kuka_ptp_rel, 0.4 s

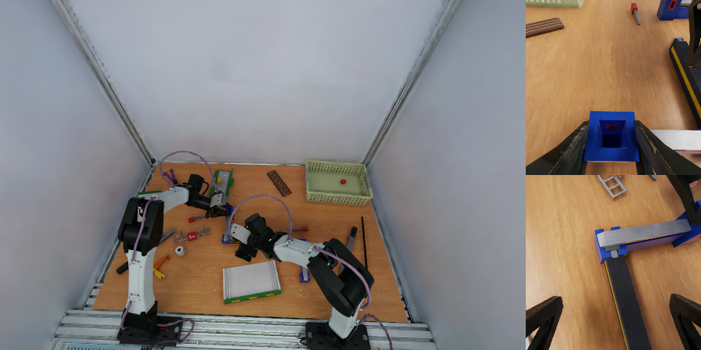R joints 45 104 55 -1 -11 -29, 295 33 51, 31 59 -75, 95 -27 18, 92. L joints -7 131 90 -36 59 76, 431 102 51, 0 -86 -51, -100 1 0, 36. Camera -51 -64 895, 63 2 -77, 3 -100 0

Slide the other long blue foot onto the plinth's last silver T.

R: GRIP(92.4)
L: PTP_REL {A1 0.24, A2 0.10, A3 0.11, A4 0.33, A5 0.52, A6 0.09}
L: GRIP(56.7)
